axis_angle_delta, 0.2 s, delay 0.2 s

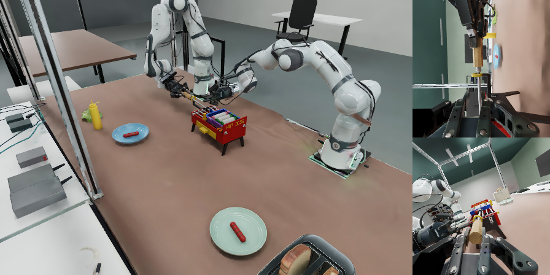R 297 -311 155, 4 100 -2, 92 -4 -39, 25. L 244 -185 158, 100 -6 0, 0 0 -100, 24. Camera 1126 908 806, -53 -65 -55, -78 63 0

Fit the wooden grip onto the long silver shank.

right position: 0.1 -0.1 -0.1; rotation: 0.95 0.17 -0.26 0.6; gripper: 0.0
left position: 0.0 0.0 0.0; gripper: 2.4
